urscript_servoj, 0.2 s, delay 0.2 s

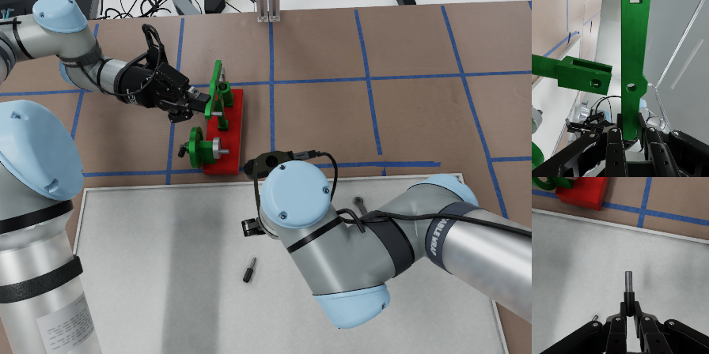R joints 120 -80 122 -144 -92 18, 386 -7 94, 17 6 -98, 21 -98 -2, 12. L joints -80 -145 -58 -166 34 84, 602 124 190, -38 -92 10, 25 0 97, 20. Camera 176 -4 792, 41 2 -91, -2 -100 -4
servoj([2.0965, -1.3911, 2.1336, -2.5208, -1.6129, 0.3098]) # right
rq_move(219) # right
servoj([-1.3916, -2.5315, -1.0095, -2.8944, 0.5945, 1.4679]) # left
rq_move(197) # left

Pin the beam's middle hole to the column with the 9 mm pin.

servoj([2.0912, -1.3846, 2.1149, -2.5074, -1.6072, 0.2774]) # right
rq_move(255) # right
rq_move(254) # left
